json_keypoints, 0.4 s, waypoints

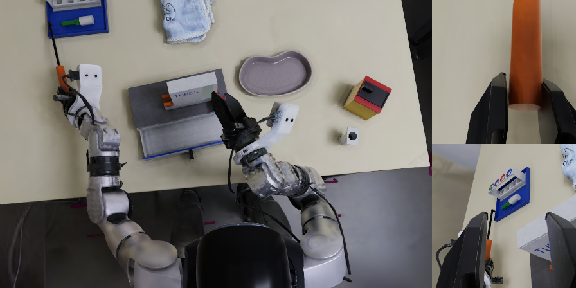R 298 10 249, 91 38 -16, 11 -60 -80, 34. L 400 369 52, 64 58 -50, 8 -69 -72, 18. Camera 114 31 921, 15 -1 -99, -7 -100 0
{"right": {"points": [188.6, -35.1, 267.5, 295.3, 25.9, 270.2, 301.2, -6.1, 227.4]}, "left": {"points": [323.0, 299.0, 112.0, 401.6, 355.7, 38.8, 398.8, 382.1, 66.1]}}

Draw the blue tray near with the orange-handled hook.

{"right": {"points": [188.7, -35.1, 267.2, 295.4, 25.9, 270.0, 301.2, -6.2, 227.1]}, "left": {"points": [321.2, 300.3, 91.4, 398.8, 361.4, 22.2, 397.0, 378.6, 39.7]}}
